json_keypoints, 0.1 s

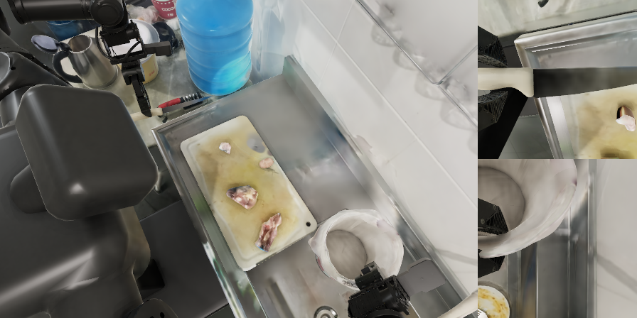R 490 -372 278, 50 0 -86, -1 -100 0, 9. L 151 374 250, -12 -47 -87, -15 -86 49, 32. Camera 172 -211 1080, 18 33 -93, 88 -48 0
{"right": {"points": [430.1, -371.7, 381.3, 490.6, -357.9, 277.6, 490.2, -386.6, 277.5]}, "left": {"points": [165.0, 431.1, 355.2, 147.4, 352.0, 262.9, 155.0, 396.8, 237.7]}}

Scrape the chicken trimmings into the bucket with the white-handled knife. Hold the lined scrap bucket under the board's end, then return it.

{"right": {"points": [416.3, -382.4, 367.8, 476.1, -373.7, 263.7, 475.8, -393.7, 263.7]}, "left": {"points": [170.8, 401.8, 352.8, 154.9, 331.3, 256.4, 157.5, 348.0, 245.8]}}
